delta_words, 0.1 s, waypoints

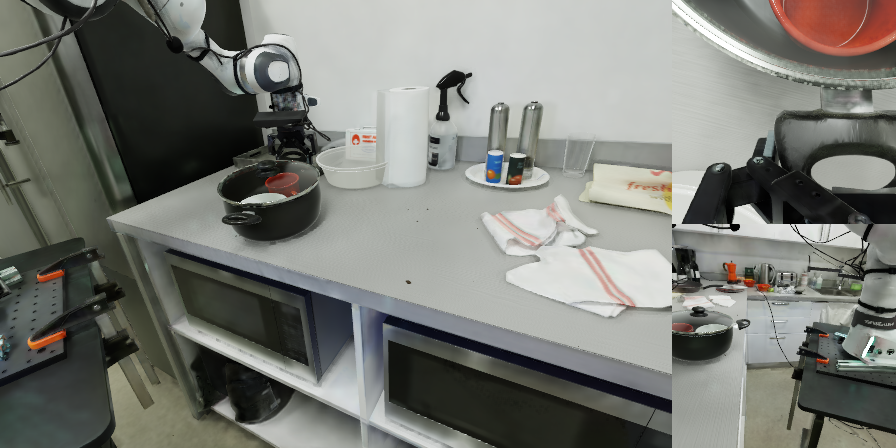R -143 296 960, -1 100 -1, -97 -1 25, 80. Camera 390, -4 45 89, 100 8 0

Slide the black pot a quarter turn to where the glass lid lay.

R left 15 down 3 away 5 tipaway 0 close 40
